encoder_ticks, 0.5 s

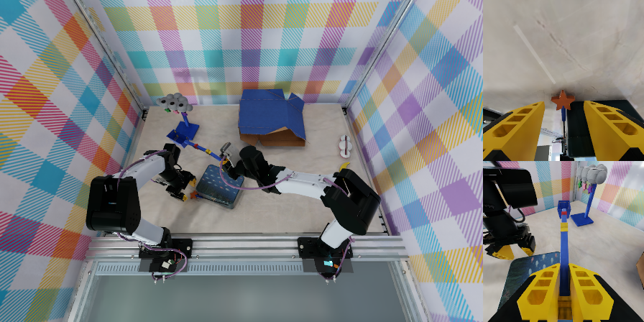R joints 52 96 54 17 -4 -3, 298 80 155, 51 75 -42, 83 -56 1, 11. L joints -4 90 50 -55 17 -71, 224 238 36, -10 -28 -96, 92 -39 2, 56. Camera -109 0 850, 51 1 -86, 0 -100 -2
2637,3143,2662,2245,1997,2018,11,2001,3072,2621,1424,2236,1243,56

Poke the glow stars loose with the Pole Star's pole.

2637,3143,2662,2245,1997,2018,0,1980,3104,2592,1477,2246,1210,56
